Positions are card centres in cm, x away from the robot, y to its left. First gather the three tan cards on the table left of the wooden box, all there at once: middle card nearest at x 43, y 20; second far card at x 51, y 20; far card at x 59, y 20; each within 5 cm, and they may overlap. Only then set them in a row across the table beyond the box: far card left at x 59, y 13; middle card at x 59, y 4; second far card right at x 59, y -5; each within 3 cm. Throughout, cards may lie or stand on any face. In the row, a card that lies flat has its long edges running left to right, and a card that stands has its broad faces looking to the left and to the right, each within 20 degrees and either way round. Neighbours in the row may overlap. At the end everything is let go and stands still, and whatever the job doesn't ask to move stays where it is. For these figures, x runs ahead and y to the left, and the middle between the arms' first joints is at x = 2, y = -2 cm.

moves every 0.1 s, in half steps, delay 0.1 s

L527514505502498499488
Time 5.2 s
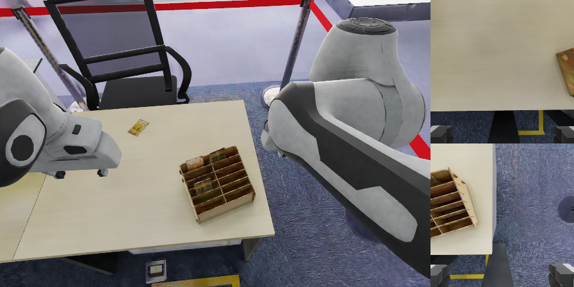C553 R547609324501600500600499508079e554533206 L423609313498600499600502505079e429533196

L551530509503496501490
L555532510
L571546511504494500500
L578554512506492499500
L586558513505490497500
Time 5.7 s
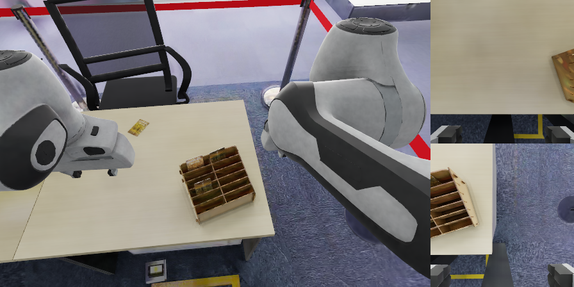C553 R547609324501600500600499508078e554533206 L430612315497600501600503506066e429532198

L568548508504492498500
L568548508504492498500
L573550510505490497500
L583556512505490497500
L568548508504492498500
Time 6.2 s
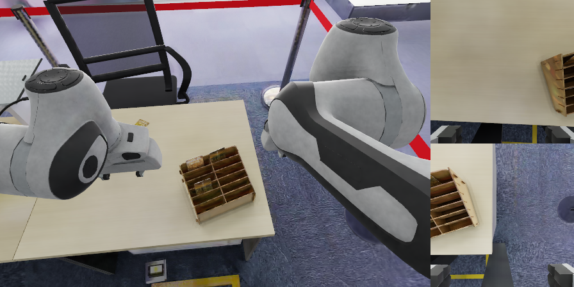C553 R547609324501600500600499508078e554533206 L444621318496600505599503511066e430530203

L568550508504492498500
L573552510506488499500
L583556512508488498500
L567548506505490497500
L569550505505488497500
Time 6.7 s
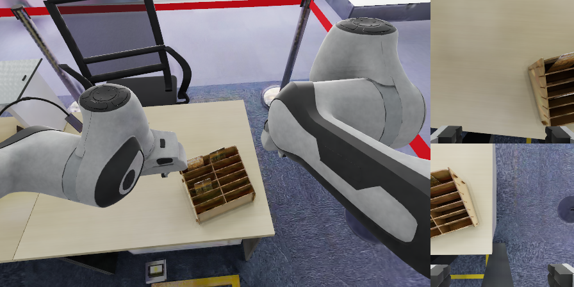C553 R547609324501600500600499508078e554533206 L456627320495599509599504515066e432528210

L570550509507486497500
L583554512510486498500
L566546509506488499500
L567548511506486499500
L561544518509486500500
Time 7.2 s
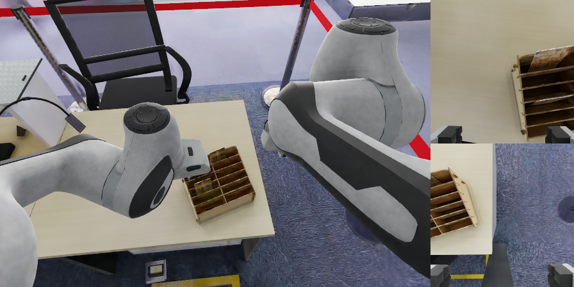C553 R547609324501600500600499508078e554533206 L469635321495599514598502522066e435527218

L560542520512484501500
L556540520510486502500
L543532517507490501500
L536528516504490500500
L529524515504490500500
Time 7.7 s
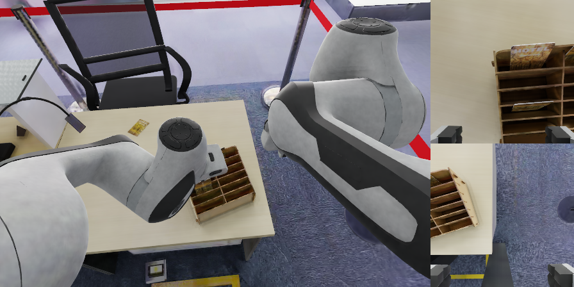C553 R547609324501600500600499508078e554533206 L478641323492598520596502529066e438526226

L526522512504490500500
L523520511504492500500
L522518510504494500500
L522516510504494500500
L521516508504494498500
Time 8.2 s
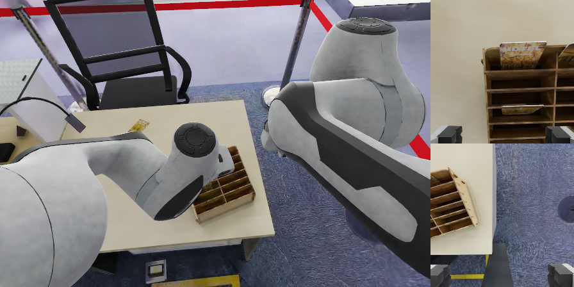C553 R547609324501600500600499508078e554533206 L482643324491597522594502534066e440526231

L519516509504494498500
L514514507
L510512507
L505508506
L504508505
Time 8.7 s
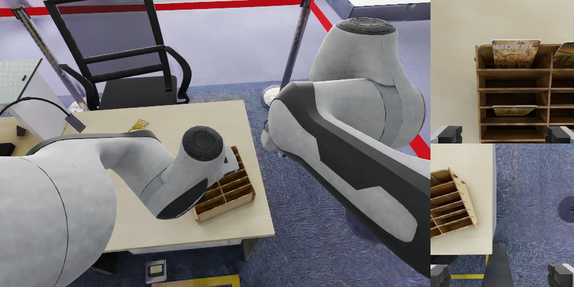C553 R547609324501600500600499508078e554533206 L485645325490597523593501536066e440526234

L504506503
L504506503
L504506503
L502504504
L501502502
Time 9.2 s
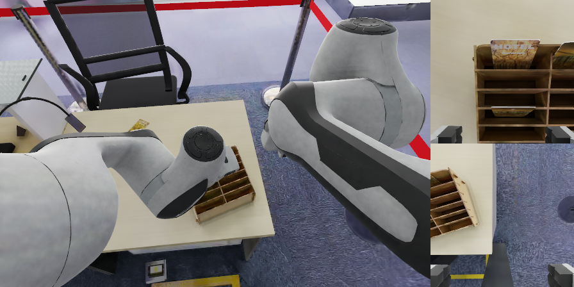C553 R547609324501600500600499508078e554533206 L485645325490597524593500536066e441526235

hold
hold
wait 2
L503518507
L505532515
L507542521
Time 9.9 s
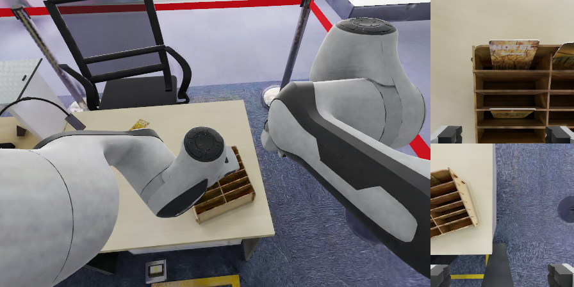C553 R547609324501600500600499508078e554533206 L485646326490596525593501536066e440526237

L508538518
L509534515
L509530514
L507528510
L506522508
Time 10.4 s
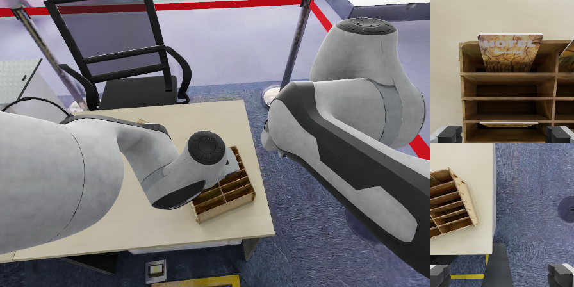C553 R547609324501600500600499508078e554533206 L486652328490596525593501536066e438527247

L505520506
L503520505
L500520504
L498522505
L496516506
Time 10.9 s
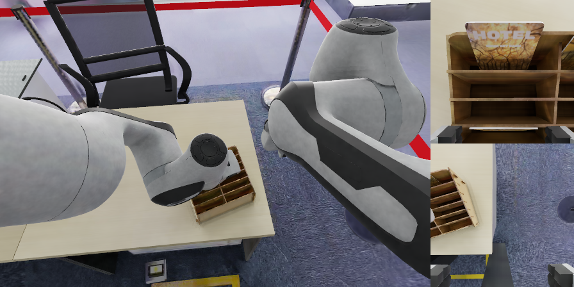C553 R547609324501600500600499508078e554533206 L487656329490596524593500536066e437528253

L496512506
L497506504
L497504504
L496502502
L496502502
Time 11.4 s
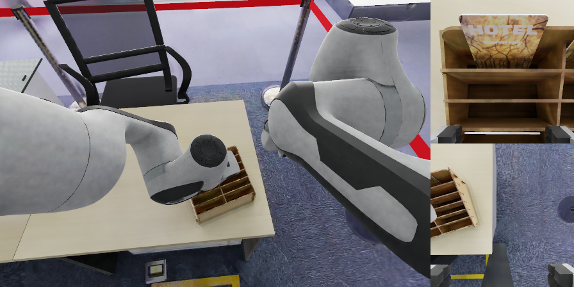C553 R547609324501600500600499508078e554533206 L487657330491597524593500536066e436529256

L496502502
hold
hold
hold
hold
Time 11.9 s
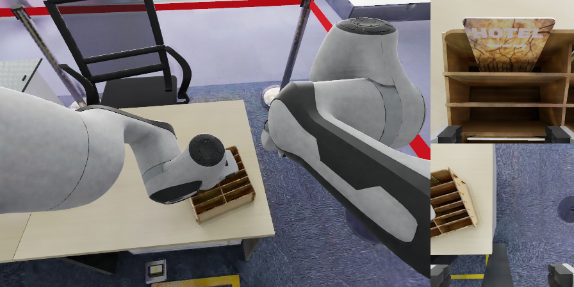C553 R547609324501600500600499508078e554533206 L486658330491597524593500537066e436529256

hold
hold
hold
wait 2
L500498500500500500495
L500500500500500500495
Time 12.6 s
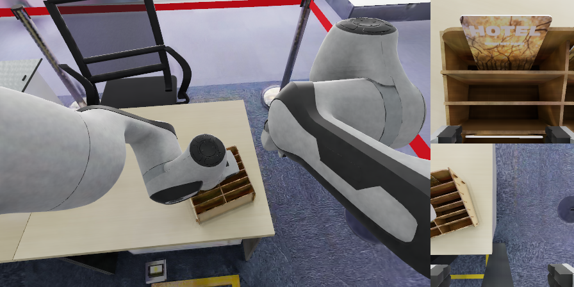C553 R547609324501600500600499508078e554533206 L486658330491597524593500537065e436529256

L500500500500500500495
L500500500500500500495
L500500500500500500495
L500500500500500500495
L499500498500500500495
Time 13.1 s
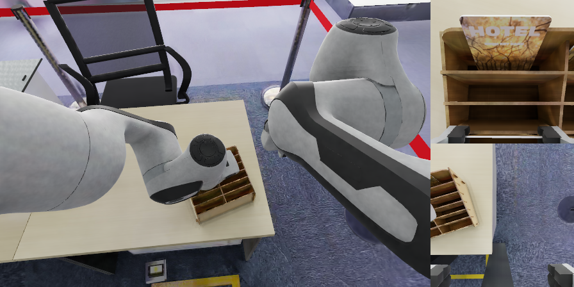C553 R547609324501600500600499508078e554533206 L487657330491597524593500537053e436529256

L499500498500500500495
L499500498500500500495
L499500498500500500508
hold
hold
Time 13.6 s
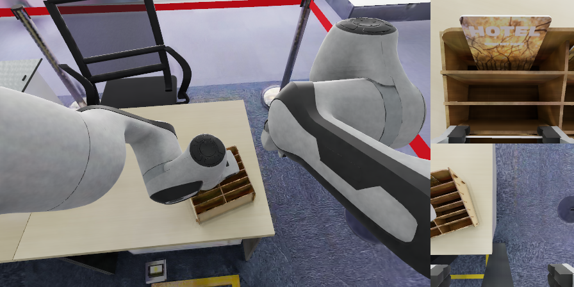C553 R547609324501600500600499508078e554533206 L487657330491597524593500537053e436529256

hold
L498478501
L498458501
L497432504
L493412503
L489388501504496505500
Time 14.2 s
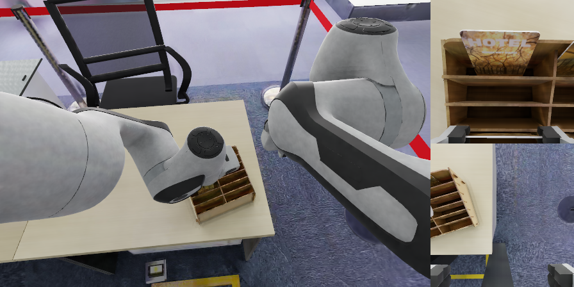C553 R547609324501600500600499508078e554533206 L488652332494597522593497537053e437528249

L484372494503490505500
L463380491498478501500
L443394491496466495500
L419438492492464493500
L405478489489466492500
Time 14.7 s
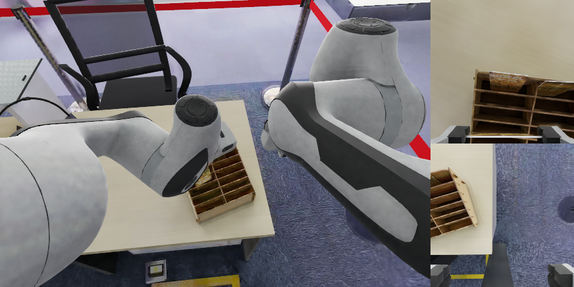C553 R547609324501600500600499508078e554533206 L482632333493598521586495551053e440526232

L398508486489468490500
L424518483490478493500
L424520483490478493500
L423518485492476493500
L408518488493472490500
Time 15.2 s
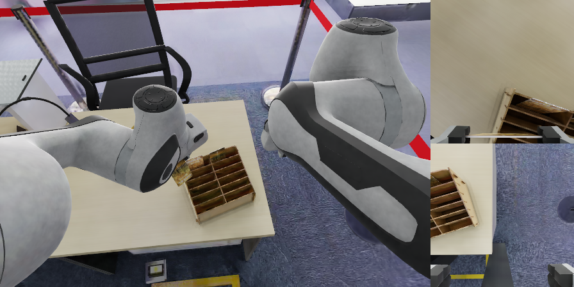C553 R547609324501600500600499508078e554533206 L468634333495599515576494565053e438526228

L424512489494478492500
L422514490494476492500
L421518491495472489500
L422520490495472489500
L416530491494466487500
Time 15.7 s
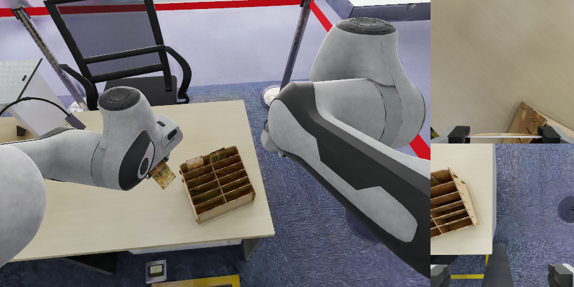C553 R547609324501600500600499508078e554533206 L452638333499600509561493579053e437526229

L417540492493460486500
L440534495495470489500
L446548497492466488500
L446558499491460485500
L460548499494468487500
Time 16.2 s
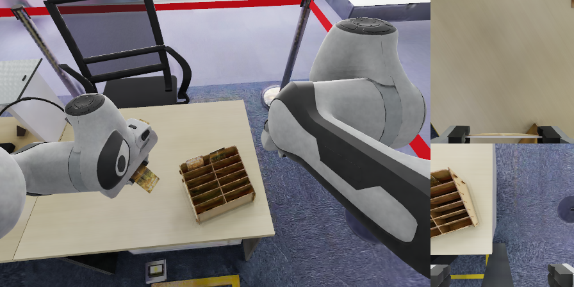C553 R547609324501600500600499508078e554533206 L439644332505600506542493590053e434525233

L461556501493464486500
L462562500491458485500
L465570501490452483500
L465576501490448483500
L470578503489448481500
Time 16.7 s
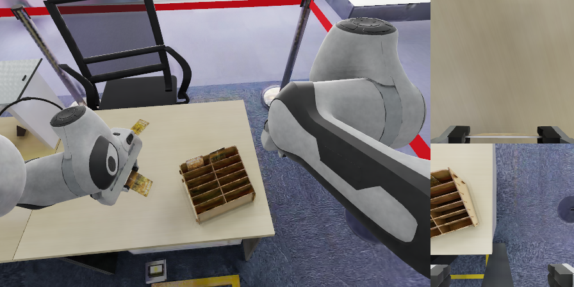C553 R547609324501600500600499508078e554533206 L432654332512599503517495598053e430526244

L475578503489448481500
L483580506491460485500
L488584508493472490500
L480576509497484493500
L469568510497490495500
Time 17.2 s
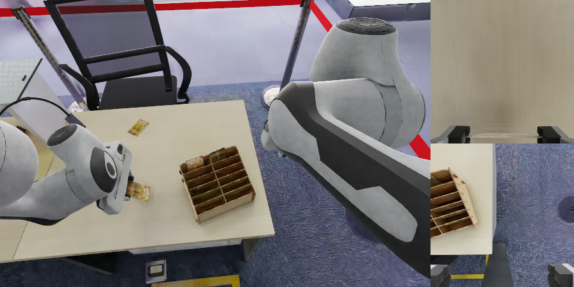C553 R547609324501600500600499508078e554533206 L428666330519598501496499600053e426528255

L474546510498494496500
L470540512
L473538508
L473538508
L478532506
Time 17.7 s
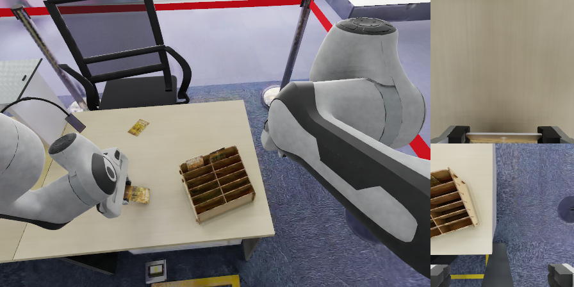C553 R547609324501600500600499508078e554533206 L423674331519598501492501600053e422532264

L483532506
L487530506
L489530505
L489530505
L489528505
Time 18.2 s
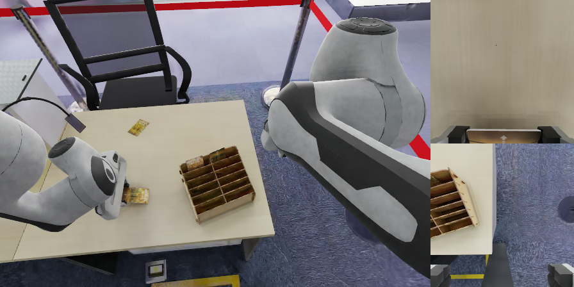C553 R547609324501600500600499508078e554533206 L420678331519598501492501600053e420534268

L489528505
L491524504
L493520503
L494514505
L495512504
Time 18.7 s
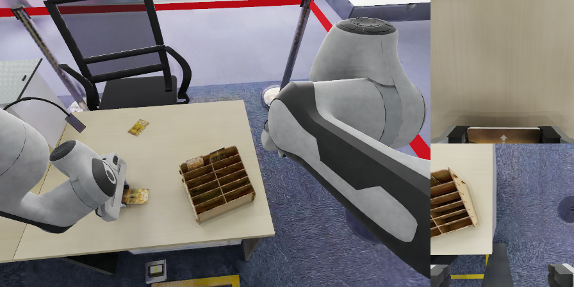C553 R547609324501600500600499508078e554533206 L419681331519598501492501600053e418535271

L495508504
L495508504503500496514
L497508504501500497509
L502504504
L504502505
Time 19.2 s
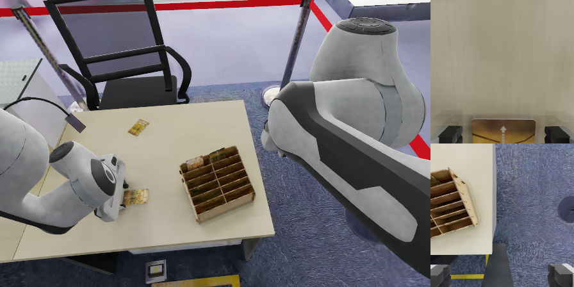C553 R547609324501600500600499508078e554533206 L418682331520598501492501600062e417536272

L506498504
L504496503
L502496499
hold
hold
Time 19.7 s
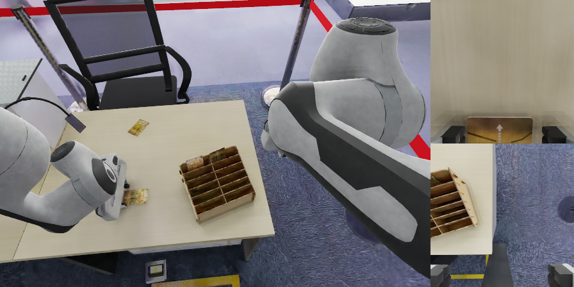C553 R547609324501600500600499508078e554533206 L419682332521598501492501600061e417536273

hold
hold
hold
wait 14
L512470501501506502500
L521438501504510503500
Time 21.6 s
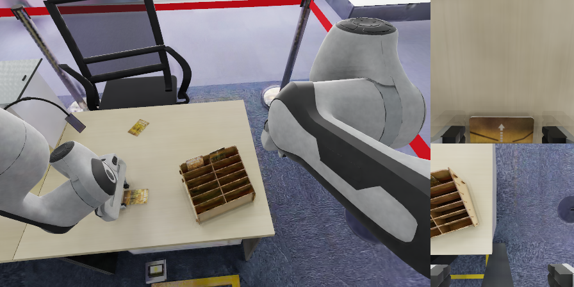C553 R547609324501600500600499508078e554533206 L419681331520598501492500600061e418535270

L546400503505520506500
L563372502505530511500
L581360499507536514500
L592362494508538516500
L600376493508542518500
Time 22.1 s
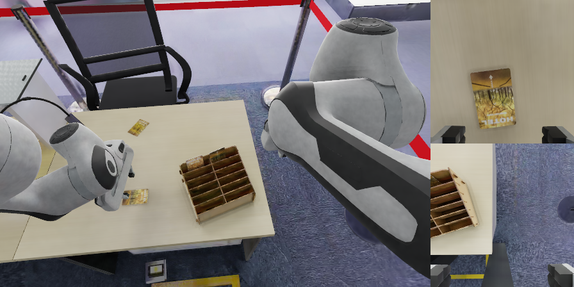C553 R547609324501600500600499508078e554533206 L428664334518598502508496600061e425529257

L602392492509546520500
L597416495507544521500
L589436496507542519500
L572456499505534515500
L572464504505536515500
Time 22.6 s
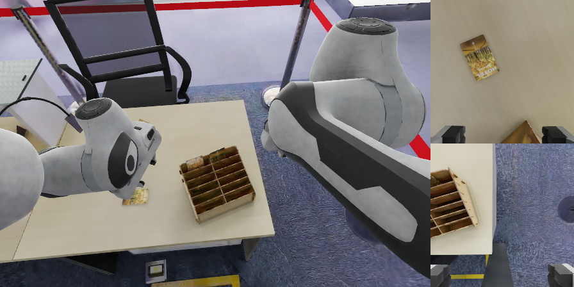C553 R547609324501600500600499508078e554533206 L449646334508600506538491592061e434525238

L578468510506540517500
L561476511504532514500
L568480513505534515500
L573482514507538514500
L583484517508544518500
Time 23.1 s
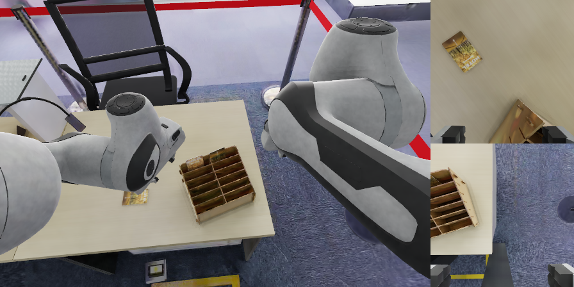C553 R547609324501600500600499508078e554533206 L461642334501599510559492580061e436525235

L587486517508546518500
L568492517506534513500
L559498519505534511500
L553502519505536511500
L542504520504532509500
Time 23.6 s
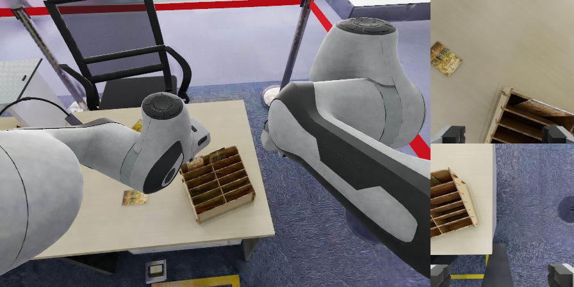C553 R547609324501600500600499508078e554533206 L472639334494599516576494564061e438526234

L545504521504532509500
L541504523503530507500
L541504523505530506500
L539504522504528505500
L533506520504522503500
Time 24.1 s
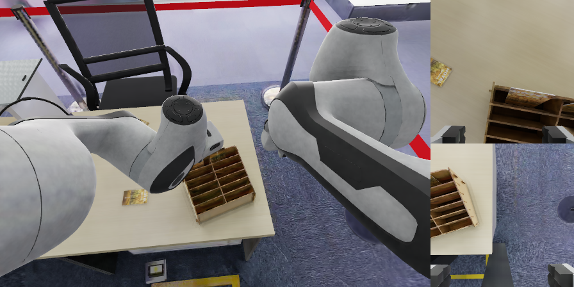C553 R547609324501600500600499508078e554533206 L477639335490598520586498551061e438526236

L531506519504520503500
L531504519504520503500
L533504520504522503500
L533504518504520503500
L528504518503516501500
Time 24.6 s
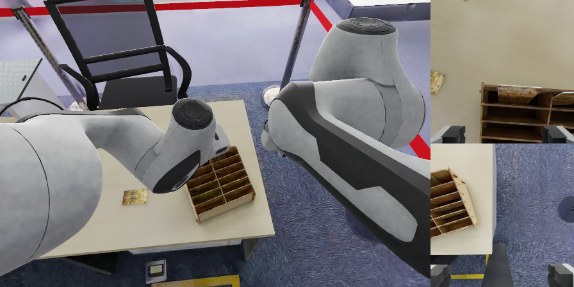C553 R547609324501600500600499508078e554533206 L480639335489597523591500542061e439526237

L521504517502512499500
L518504516501508497500
L517504517501508497500
L517504517501506497500
L513504514
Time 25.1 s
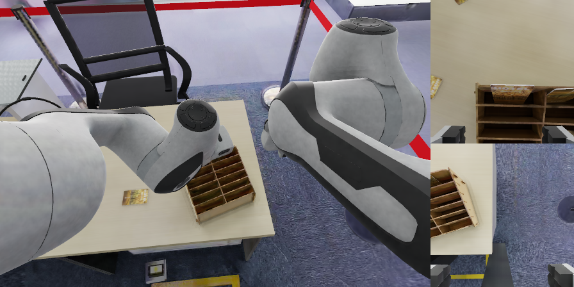C553 R547609324501600500600499508078e554533206 L482639336489596525593501537061e439526239

L510504511
L505504506
hold
hold
hold
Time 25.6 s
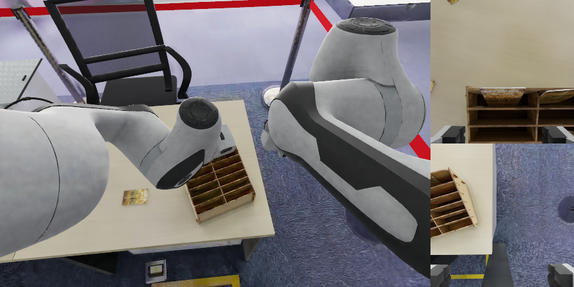C553 R547609324501600500600499508078e554533206 L484640337491597524593500536061e438526242

L497496499
L497496499
L497496499
L499498498
L498498496
L498498496
L498498496
L492508515
L486518531
L484524541
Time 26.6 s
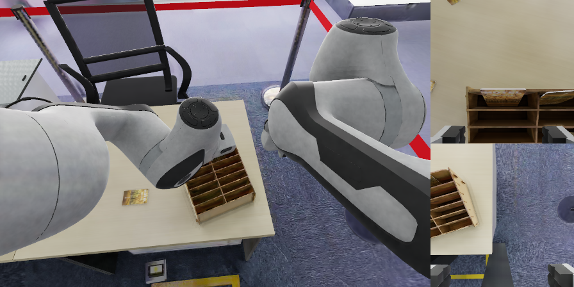C553 R547609324501600500600499508078e554533206 L483640338490596525593500536061e438526242

L488526536
L492532535
L496532529
L497532528
L498528523
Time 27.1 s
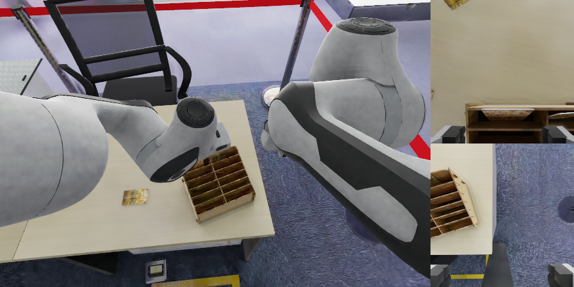C553 R547609324501600500600499508078e554533206 L481643342489596526593501536061e437527248

L500528520
L500528518
L500528515
L500528515
L500522513
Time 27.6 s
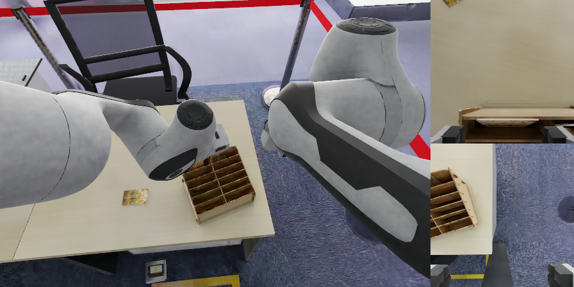C553 R547609324501600500600499508078e554533206 L480646344489596526593501536061e436528253

L501516513
L501512513
L501508511
L501508511
L500508509
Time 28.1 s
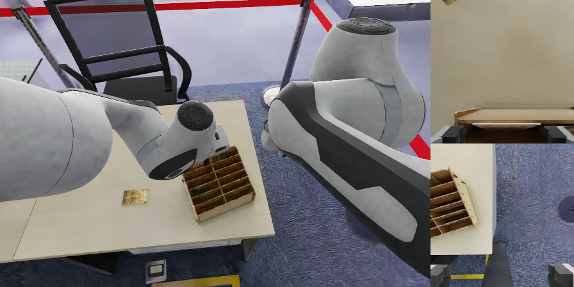C553 R547609324501600500600499508078e554533206 L480648345490596525593501536061e435529255

L500508509
L501508506
L502504504
hold
hold
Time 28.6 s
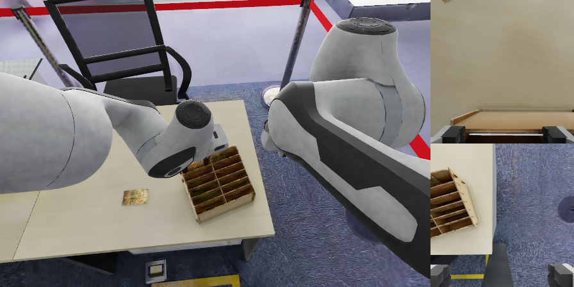C553 R547609324501600500600499508078e554533206 L480649346491597524593500537061e435529257

L501498497
hold
hold
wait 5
L499498498498500501495
L499498498498500501495
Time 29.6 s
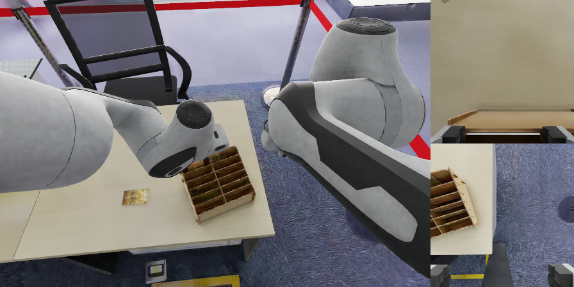C553 R547609324501600500600499508078e554533206 L480649346491597524593500537059e435529257

L499498498498500501495
L499498498498500501495
L499498498498500501495
L499498498498500501495
L499498498498500501508
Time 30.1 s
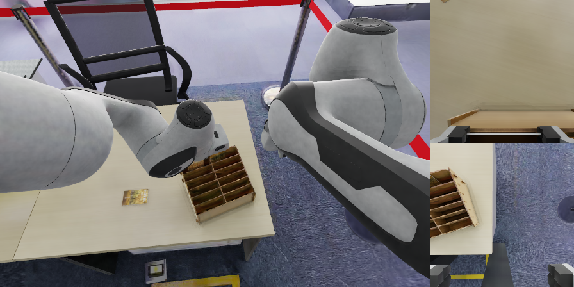C553 R547609324501600500600499508078e554533206 L480649346491597524593500537053e435529257

hold
hold
hold
L498476501
L498456501
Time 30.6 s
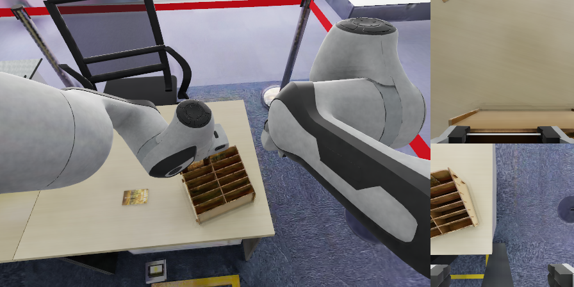C553 R547609324501600500600499508078e554533206 L480649346491597523593500537053e435529255

L497430504
L496412506
L494388507503492501500
L490370507501484497500
L456380510499472494500
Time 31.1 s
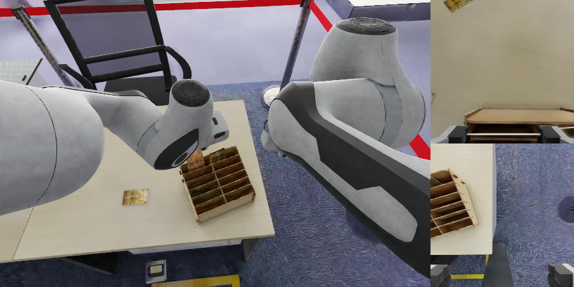C553 R547609324501600500600499508078e554533206 L480633347491597521592500540053e437527245

L424396513498462490500
L401432515496462491500
L394462519496464491500
L397482520496468491500
L421494515497476493500
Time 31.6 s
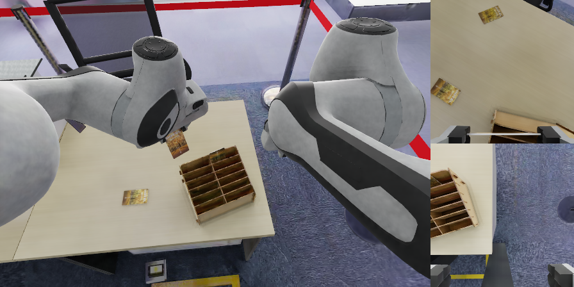C553 R547609324501600500600499508078e554533206 L464619349492598517580496560053e437526235

L423500514497476493500
L418500514497474493500
L407500515496470491500
L424500511497474493500
L424514513497472493500
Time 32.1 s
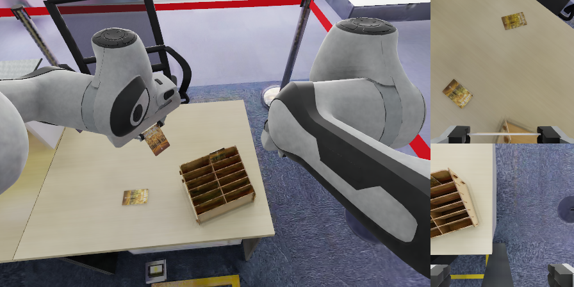C553 R547609324501600500600499508078e554533206 L451619351494599513571495571053e435525235

L426528512497468493500
L427538514496466491500
L433562513493460490500
L441580515492456488500
L457578516495460489500
